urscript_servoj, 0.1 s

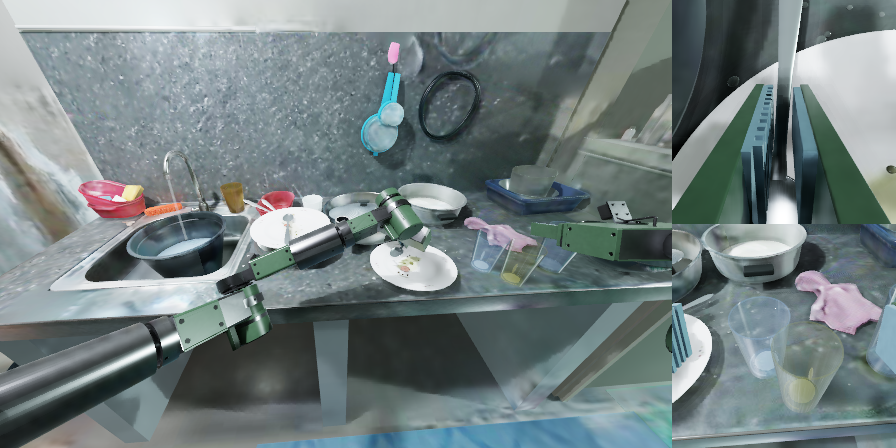R joints 164 -48 -85 -134 59 132 35, 508 -431 203, 91 0 -42, 0 -100 0, 86. L joints -155 -121 152 -52 -23 73 -31, 710 -204 27, 52 -37 -77, -63 -77 -7, 9. Torso joints 567. Base. Head 0 31. Camera 134 1 445, 85 1 -52, 1 -100 -1
servoj([2.8595, -0.8435, -1.4887, -2.3469, 1.0346, 2.2988, 0.6022]) # right
rq_move(0) # right
servoj([-2.7021, -2.1131, 2.6591, -0.9113, -0.3995, 1.2736, -0.5434]) # left
rq_move(229) # left
set_torso([0.567])
set_base([0.000, 0.000, 0.0000])
set_head([0.0003, 0.5479])

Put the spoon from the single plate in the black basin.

servoj([-2.7006, -2.1131, 2.6599, -0.9142, -0.3987, 1.2738, -0.5441]) # left
rq_move(255) # left
set_head([0.0000, 0.5457])
